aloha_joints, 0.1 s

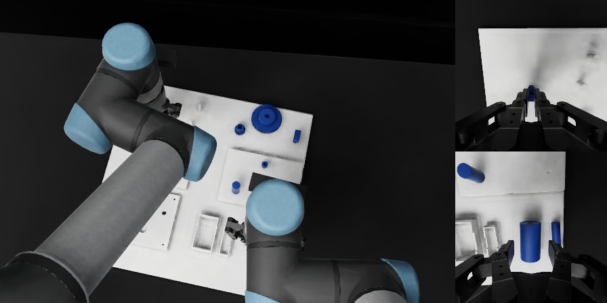R joints -177 -81 128 -137 -90 14, 423 -92 61, 0 1 -100, -19 -98 -1, 46. L joints -201 -55 93 -127 -90 -14, 658 138 40, 0 0 -100, -13 -99 0, 9. Camera 248 -43 1069, 32 2 -95, 8 -100 0
[-3.514, -0.962, 1.617, -2.222, -1.573, -0.238, 0.10, -3.089, -1.413, 2.242, -2.396, -1.568, 0.244, 0.54]

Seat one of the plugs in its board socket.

[-3.517, -1.000, 1.636, -2.204, -1.572, -0.248, 0.00, -3.089, -1.413, 2.242, -2.396, -1.568, 0.244, 0.54]
